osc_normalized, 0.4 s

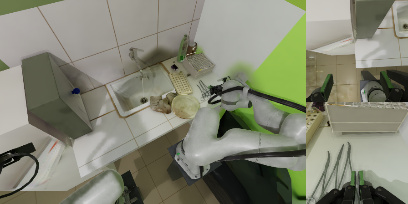R 311 -687 19, 82 -3 -57, -4 -100 0, 10. L 203 360 487, 50 0 -86, 0 -100 0, 91. Camera -81 39 961, 45 -25 -86, -48 -88 0

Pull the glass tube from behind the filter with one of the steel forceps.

[0.000, -0.045, -0.012, 0.000, 0.000, 0.000, 0.79, 0.000, 0.000, 0.000, 0.000, 0.000, 0.000, -1.00]
